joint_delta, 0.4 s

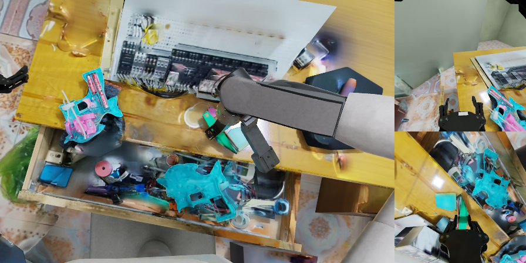R joints 96 42 -121 -105 -40 -53 44, 347 -158 150, -1 0 -100, -56 83 0, 29. L joints 8 20 -20 -117 1 53 -42, 469 317 239, 79 -24 -57, -30 -95 -1, 70. Camera 153 0 966, 23 -12 -97, -3 -99 12

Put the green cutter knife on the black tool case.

R552505467449539524515494
